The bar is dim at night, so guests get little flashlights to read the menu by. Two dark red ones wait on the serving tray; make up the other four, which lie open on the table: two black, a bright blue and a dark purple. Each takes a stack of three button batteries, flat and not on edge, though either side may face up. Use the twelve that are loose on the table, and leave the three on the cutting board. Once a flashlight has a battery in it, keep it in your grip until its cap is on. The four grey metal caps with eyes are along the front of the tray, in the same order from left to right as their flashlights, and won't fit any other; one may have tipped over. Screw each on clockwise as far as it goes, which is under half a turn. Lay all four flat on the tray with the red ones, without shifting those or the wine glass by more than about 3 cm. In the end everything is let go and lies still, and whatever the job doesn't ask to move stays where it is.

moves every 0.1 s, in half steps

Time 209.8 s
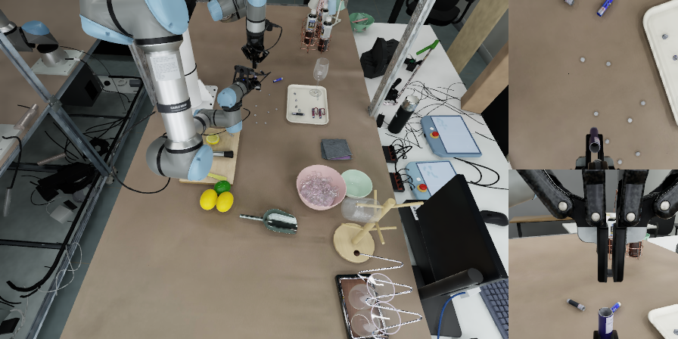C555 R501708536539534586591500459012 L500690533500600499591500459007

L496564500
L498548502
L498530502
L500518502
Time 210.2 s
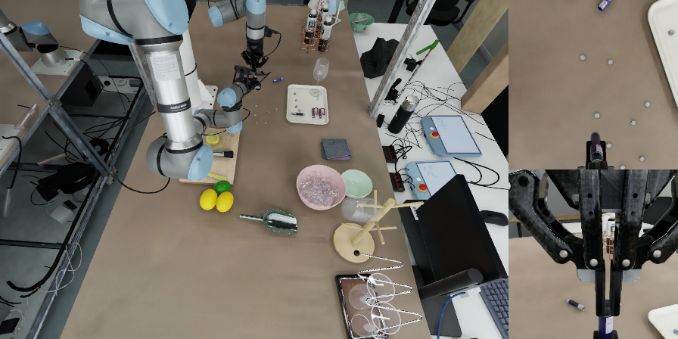C555 R501708536539534586591500459012 L500697532500600499591500459007

L500510502
hold
hold
L500496500
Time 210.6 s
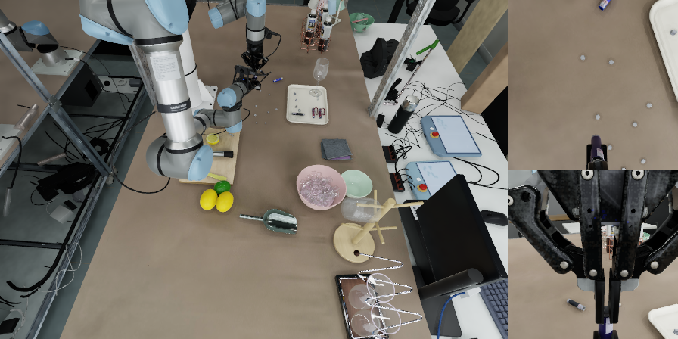C555 R501708536539534586591500459012 L500698533500600500591500459007

L500494500
L500494500
L500494500
L500494498
L500494498
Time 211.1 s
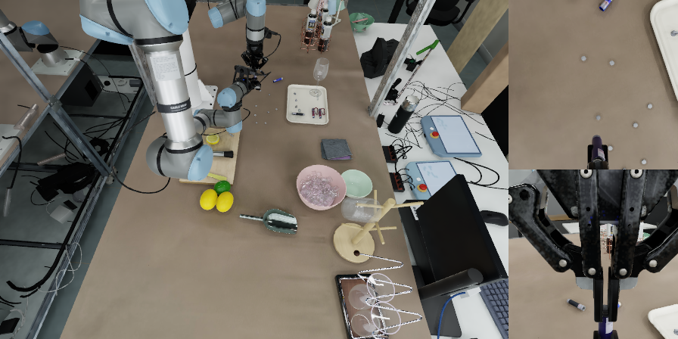C555 R501708536539534586591500459012 L500698533500600500591500459007

L502496498
hold
hold
hold
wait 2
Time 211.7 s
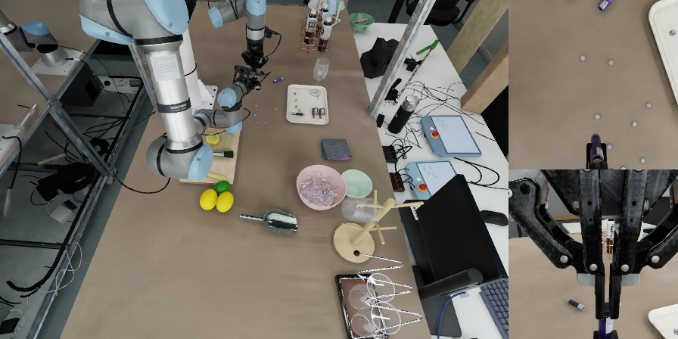C555 R501708536539534586591500459012 L500697533500600500591500459007

L500502500500500500514
L500502500500500500510
L500502500500500500510
L498502500500500500510
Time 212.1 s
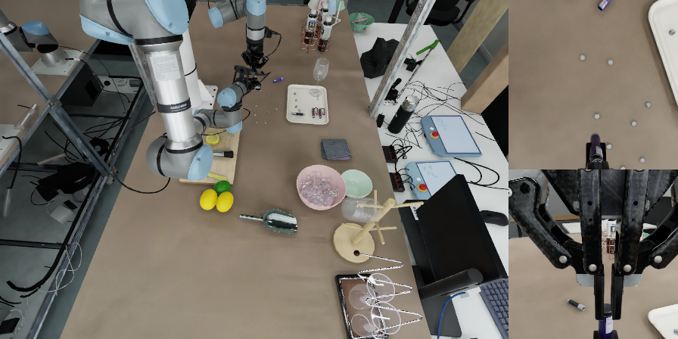C555 R501708536539534586591500459012 L500697532500600499591500459014

L498484502500500500508
L498466502
L513450519
L530438532
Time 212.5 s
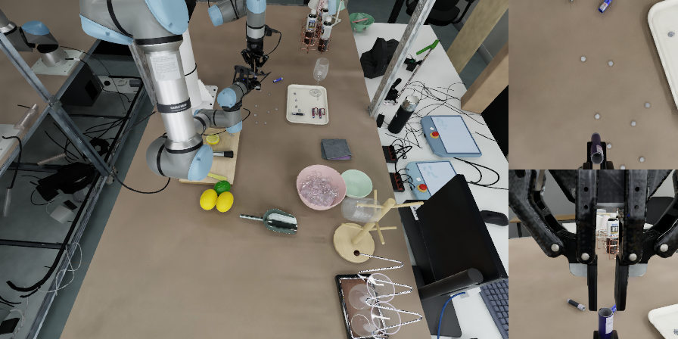C555 R501708536539534586591500459012 L501695533500600500591500459017

L545432547
L554430559
L543446547
L530464536
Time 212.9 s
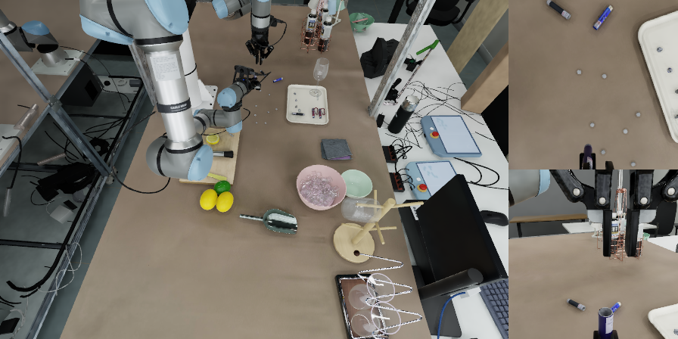C555 R501708536539534586591500459012 L506688538500600499591500459017

L516480523
L507490512
L502496506
hold
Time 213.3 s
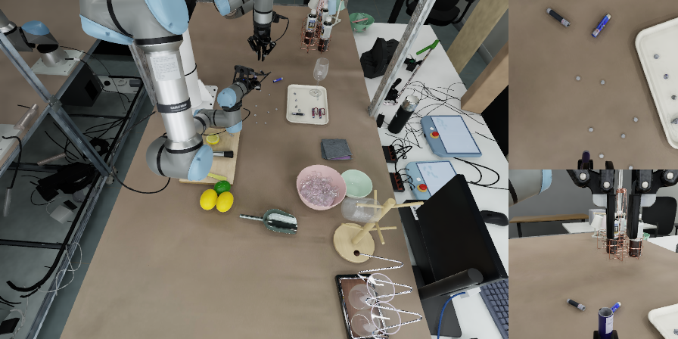C555 R501708536539534586591500459012 L508685541500600499591500459017

hold
L498502496
L498502496
L498502496
L498502496
L498502496
L498502496
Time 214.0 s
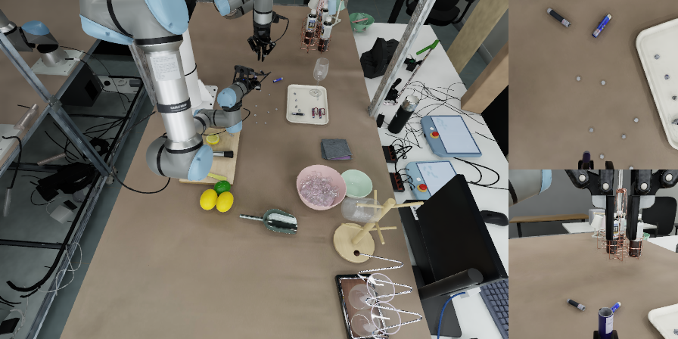C555 R501708536539534586591500459012 L508685541500600500591500459017

hold
hold
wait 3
L506512502
L516546505
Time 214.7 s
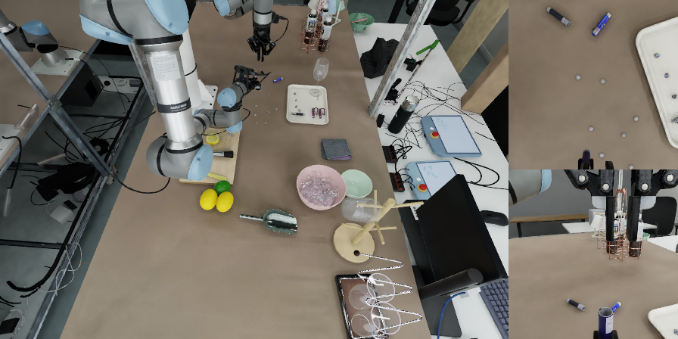C555 R501708536539534586591500459012 L508685541500600499591500459017

L533598512
L550656527
L561704546
L565734566
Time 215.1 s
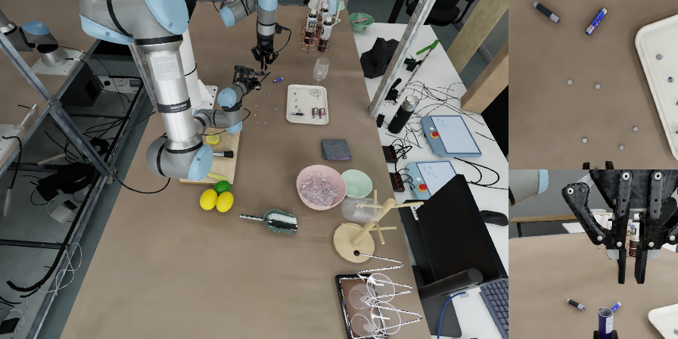C555 R501708536539534586591500459012 L513701543500600499591500459017

L550688559
L545686571
L535668572
L528640566
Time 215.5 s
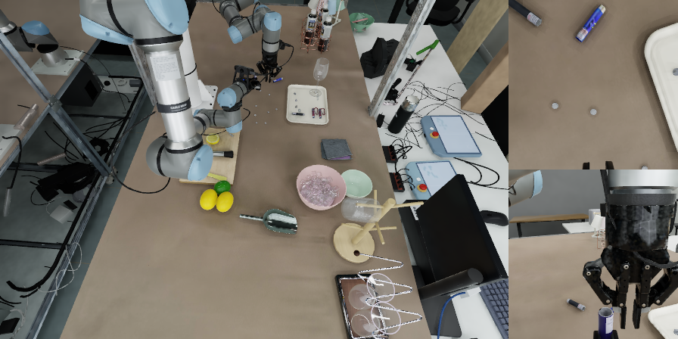C555 R501708536539534586591500459012 L519724550500600499591500459017

L519600551
L510562533
L505534522
L501518512
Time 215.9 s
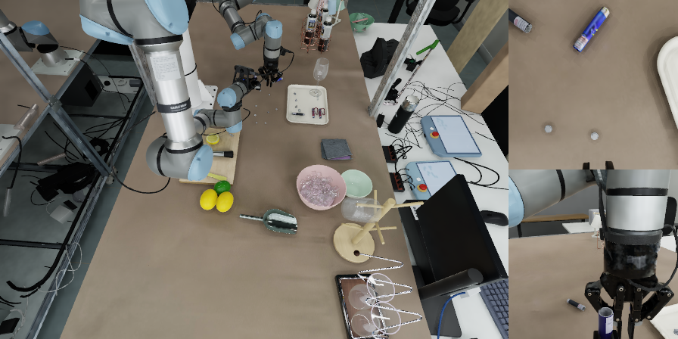C555 R501708536539534586591500459012 L521733554500600499591500459017

L501510508
hold
hold
L500496498
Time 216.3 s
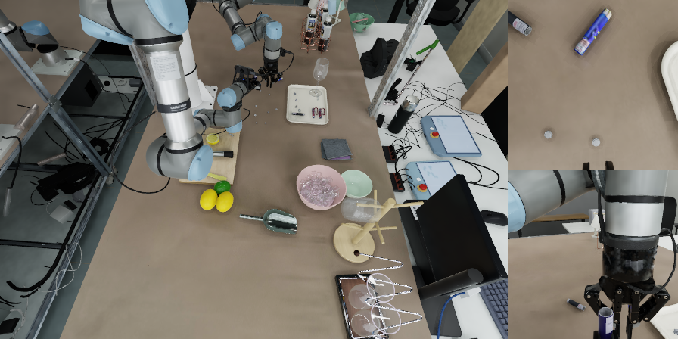C555 R501708536539534586591500459012 L521735556500600499591500459017

L500494496
L500494496
L500494496
L500494494
L500496496
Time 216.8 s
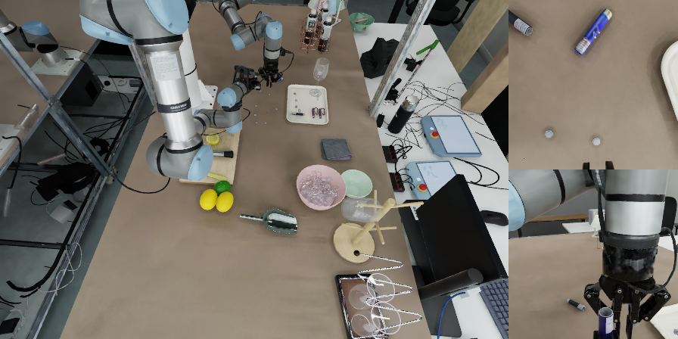C555 R501708536539534586591500459012 L521734556500600500591500459017

hold
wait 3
L500512500
L500524500
L500524500
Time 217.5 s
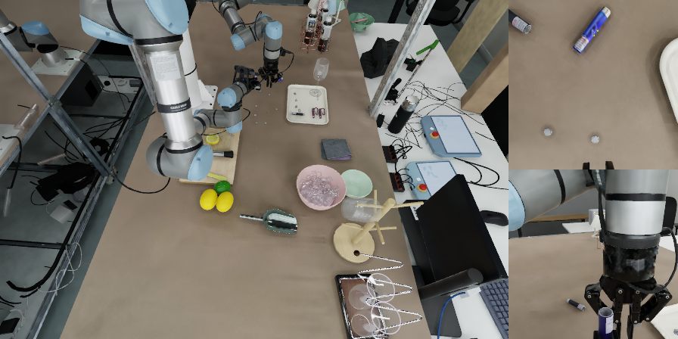C555 R501708536539534586591500459012 L521734555500600499591500459017

L500534502
L500540502
L500546504
L500550504
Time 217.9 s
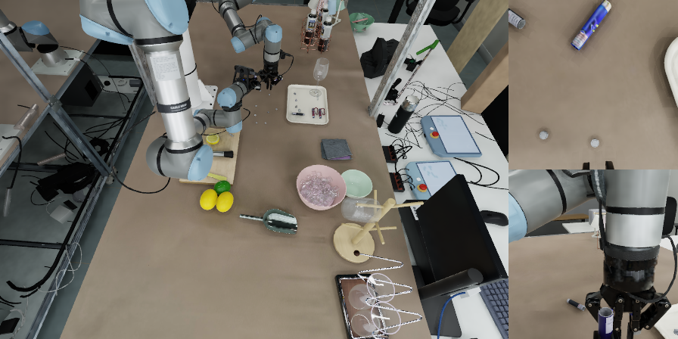C555 R501708536539534586591500459012 L521738555500600499591500459017

L500540504
L498542504
L498544504
L498542504
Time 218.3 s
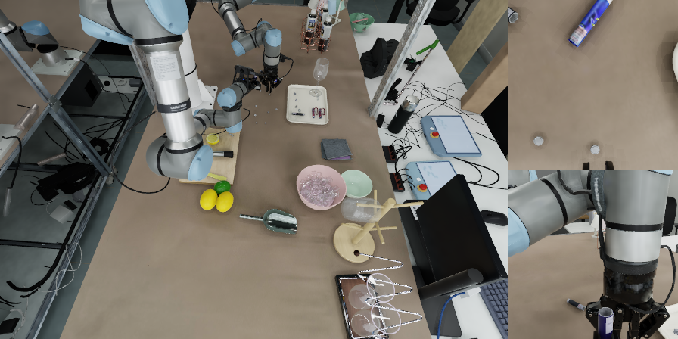C555 R501708536539534586591500459012 L521743555500600499591500459017

L498540504
L498538504
L500532504
L500526504
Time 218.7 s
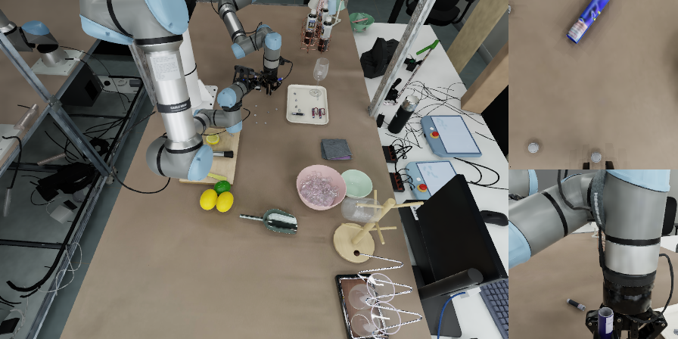C555 R501708536539534586591500459012 L521747555500600499591500459017

L500520504
L500516502
L498512502
L498508502
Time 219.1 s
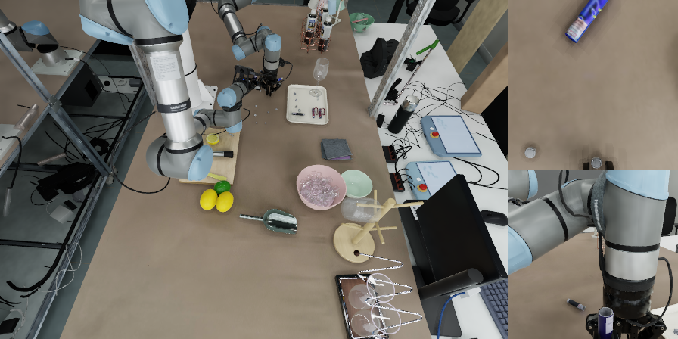C555 R501708536539534586591500459012 L521749555500600499591500459017

L498506502
L500504502
L500504502500500500483
L500504502500500500483
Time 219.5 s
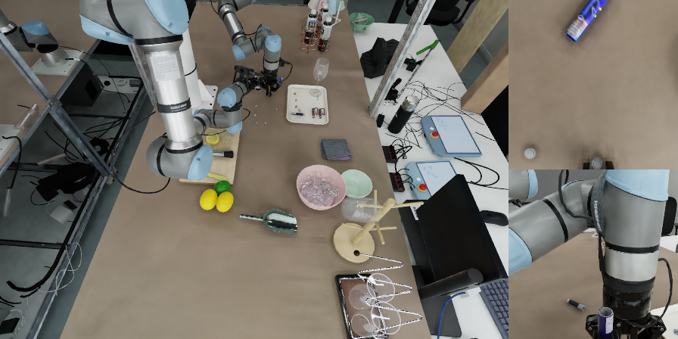C555 R501708536539534586591500459012 L521749555500600499591500459017

L500502502500500500483
hold
L500502502502500500490
L500502502502500500493
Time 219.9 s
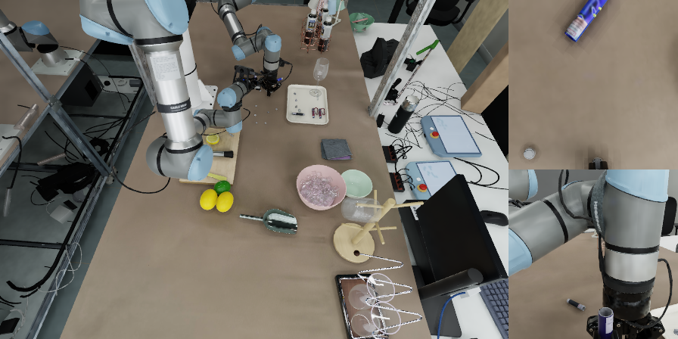C555 R501708536539534586591500459012 L521750555500600499591500459007

L500490502502500500493
L500478502502500500493
L498448500
L496420494
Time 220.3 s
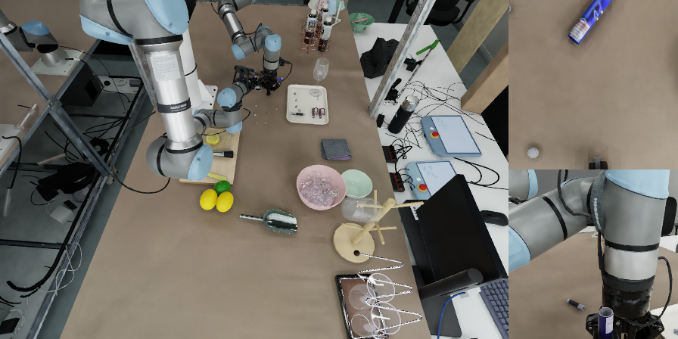C555 R501708536539534586591500459012 L520748555500600500591500459007

L493384490
L491358485
L482340475
L474328466
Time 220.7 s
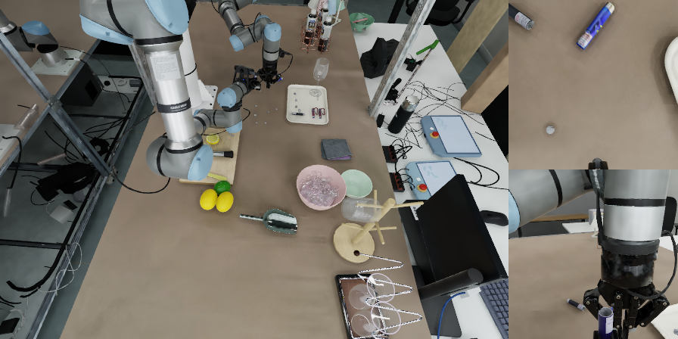C555 R501708536539534586591500459012 L519735554500600500591500459007

L465328456
L470368464
L465370458
L456374449
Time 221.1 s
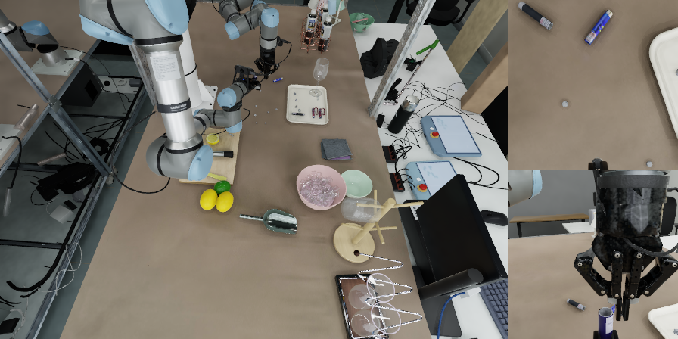C555 R501708536539534586591500459012 L515716549500600500591500459007

L448368437
L433366424
L422368413
L424386417
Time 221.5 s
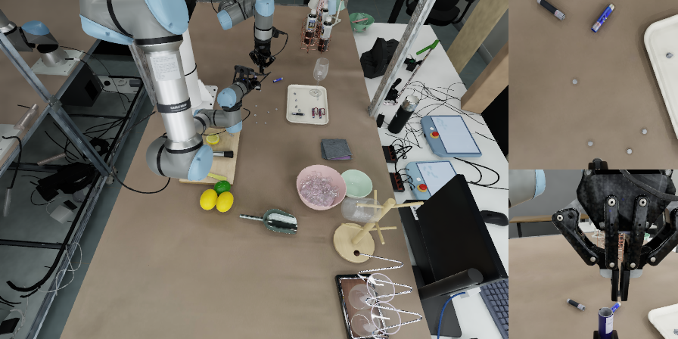C555 R501708536539534586591500459012 L508701541500600500591500459007

L431402422
L450432445
L468454464
L483472479
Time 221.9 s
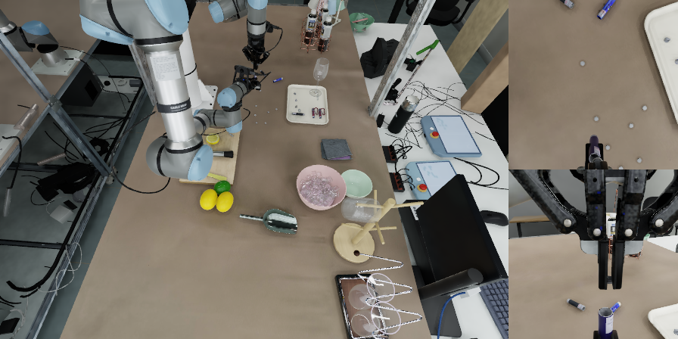C555 R501708536539534586591500459012 L501692534500600500591500459007

L491484489
L495490492
L498492496
L498494496
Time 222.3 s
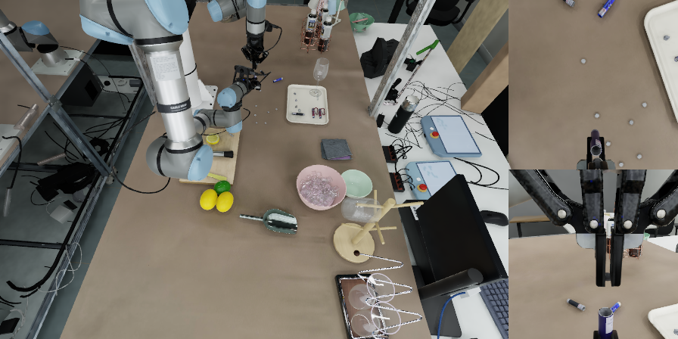C555 R501708536539534586591500459012 L500690533500600500591500459007

L500496498
hold
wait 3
L500518502
L500546502
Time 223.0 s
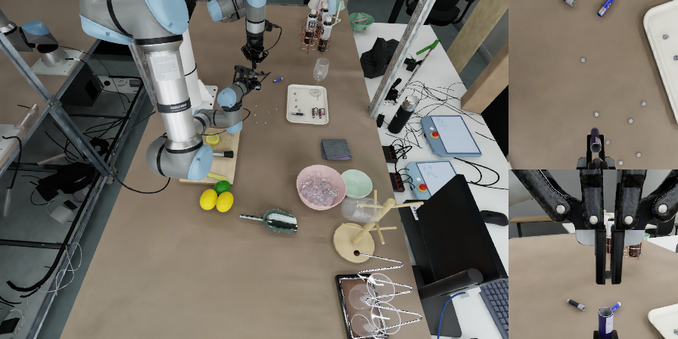C555 R501708536539534586591500459012 L500690532500600500591500459007

L500562502
L500558504
L500542504
L500526502
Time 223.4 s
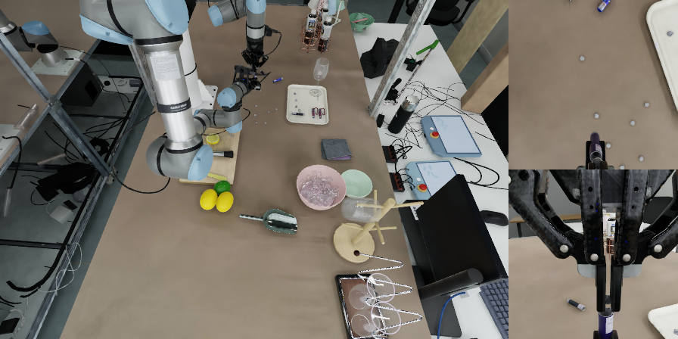C555 R501708536539534586591500459012 L500696533500600500591500459007

L500516502
L498510502
L498508502
L498506502
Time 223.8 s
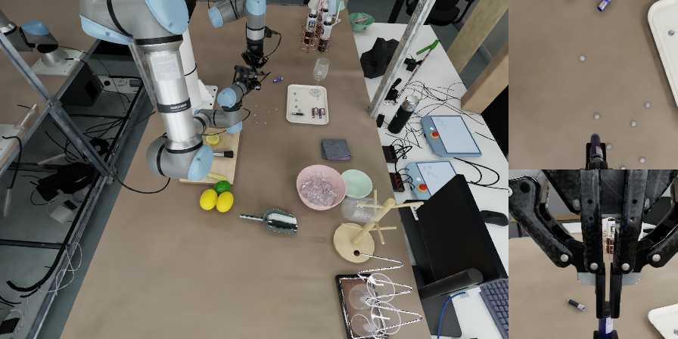C555 R501708536539534586591500459012 L500697533500600500591500459007

L500504502
hold
hold
hold
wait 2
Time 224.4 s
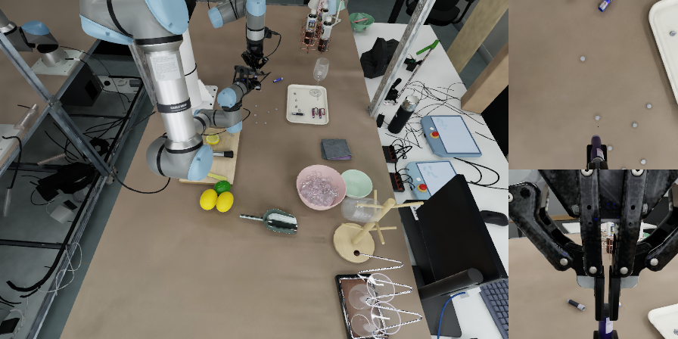C555 R501708536539534586591500459012 L500698533500600500591500459007

L500498500498500500514
L500498500498500500510
L500498500498500500510
L500498500500500500510
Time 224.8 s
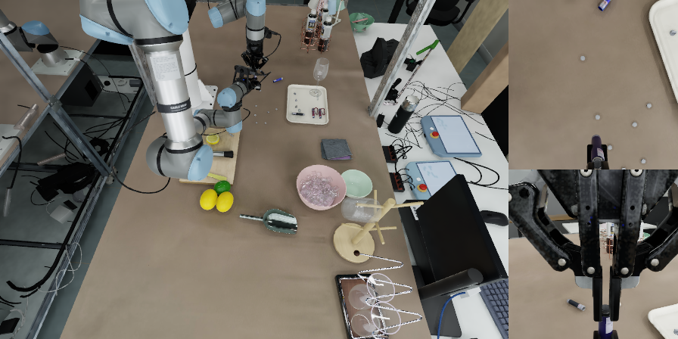C555 R501708536539534586591500459012 L500698533500600500591500459014

L502480500500500500508
L502464500
L505448522
L511436541
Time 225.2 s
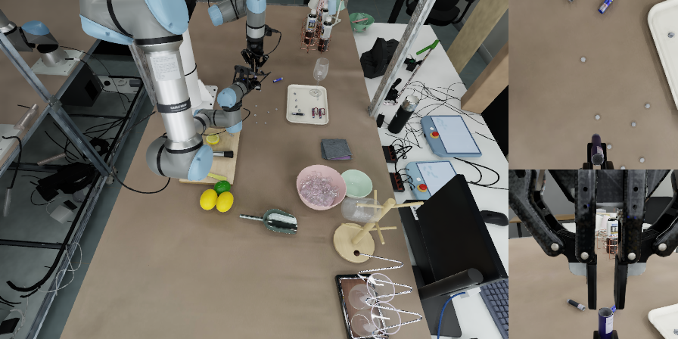C555 R501708536539534586591500459012 L500695534500600500591500459017

L516432563
L519432577
L516450565
L511466545
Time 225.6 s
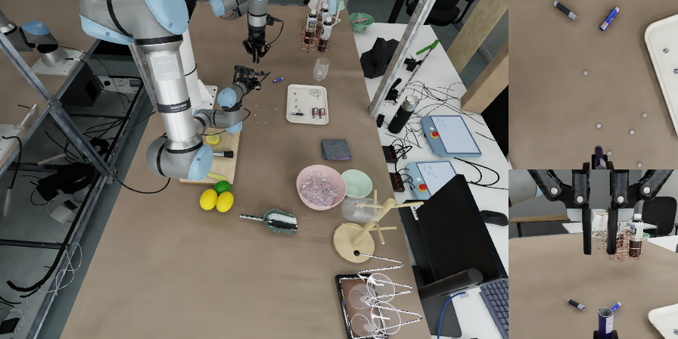C555 R501708536539534586591500459012 L502687541500600499591500459017

L506482528
L503492514
L500498506
hold
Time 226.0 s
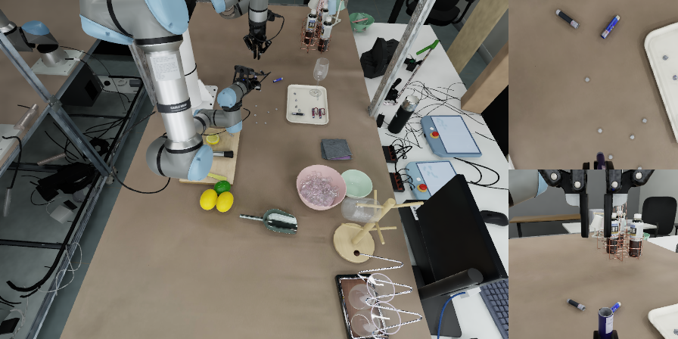C555 R501708536539534586591500459012 L503685544500600500591500459017

L500504496
L500504496
L500504496
L500504496
L500502494
L498500496
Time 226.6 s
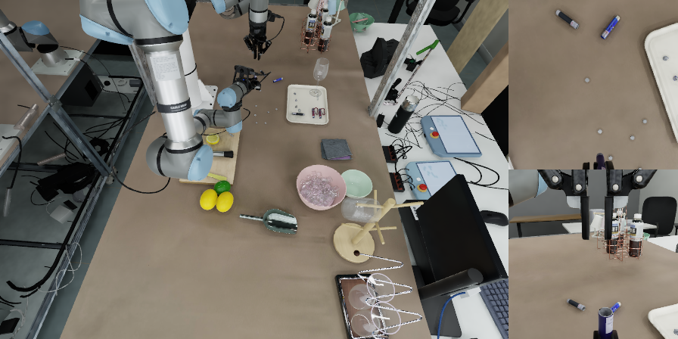C555 R501708536539534586591500459012 L503685544500600500591500459017

L498498496
hold
hold
hold
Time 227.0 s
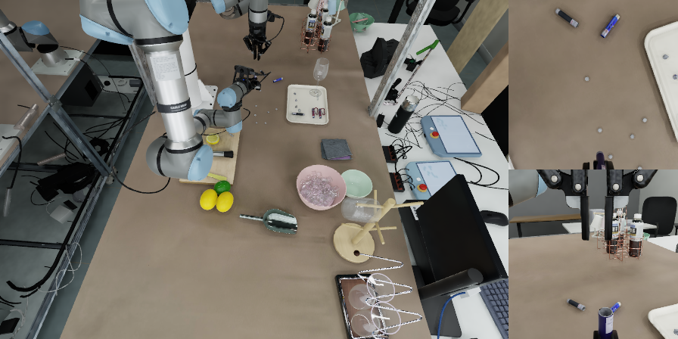C555 R501708536539534586591500459012 L503685544500600500591500459017

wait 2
L502512504
L509548507
L517600515
L526660528
L529712548
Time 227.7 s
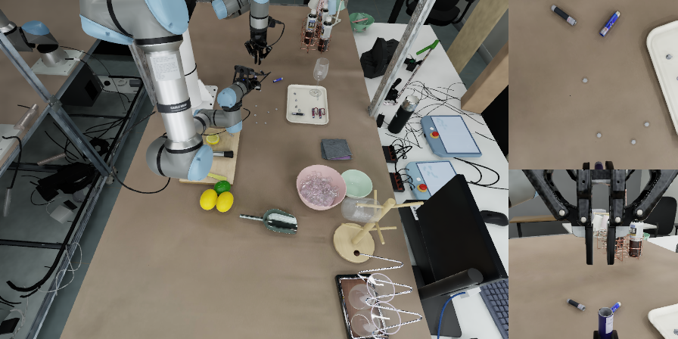C555 R501708536539534586591500459012 L505695545500600499591500459017

L529748570
L520702563
L515706579
L508698592
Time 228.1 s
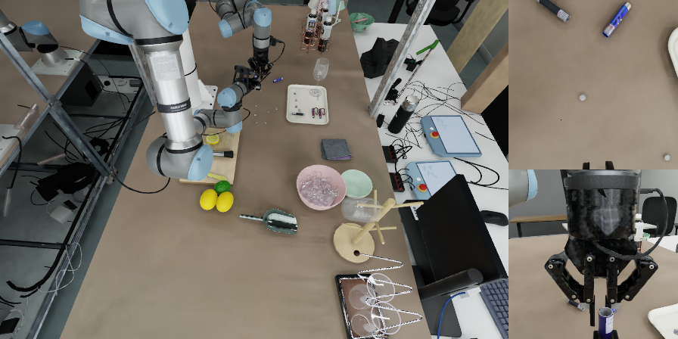C555 R501708536539534586591500459012 L507720552500600499591500459017

L504688596
L502656586
L500608564
L501566540
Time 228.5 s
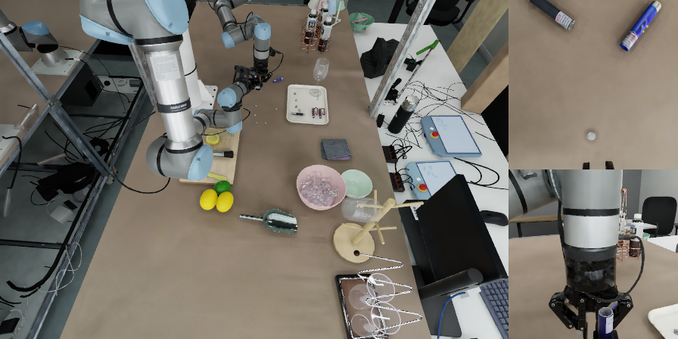C555 R501708536539534586591500459012 L508739562500600499591500459017

L500536524
L501520514
L501512508
L500508506
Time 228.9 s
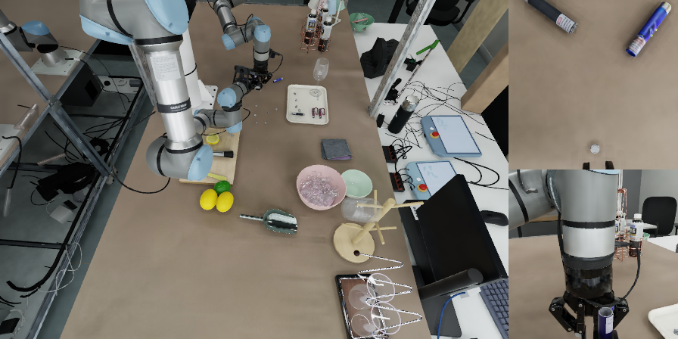C555 R501708536539534586591500459012 L508742563500600499591500459017

L500504504
hold
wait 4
L500512500
L498524500
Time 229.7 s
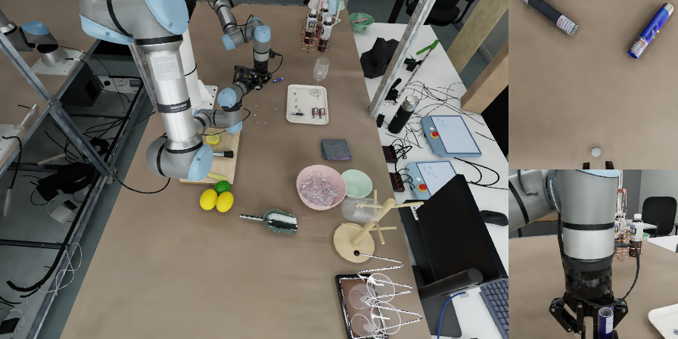C555 R501708536539534586591500459012 L508743564500600500591500459017

L498522500
L498528500
L500530500
L500528500
